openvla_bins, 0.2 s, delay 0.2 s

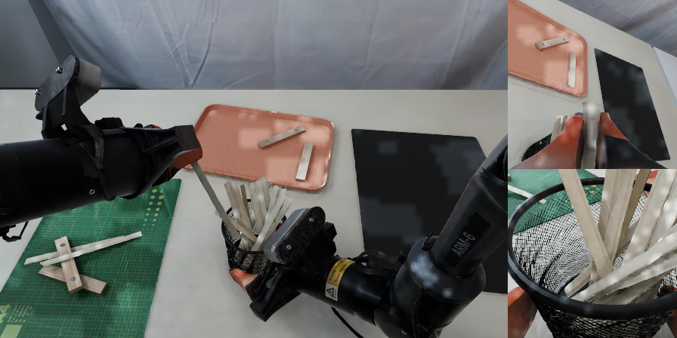R 10 121 506, -68 -9 73, 64 -55 54, 87. L -75 -20 376, 57 -18 80, 77 -24 -60, 6. Camera 483, -1 -70 -72

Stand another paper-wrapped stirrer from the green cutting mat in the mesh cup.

128 128 128 128 128 128 200 140 148 151 150 126 168 0
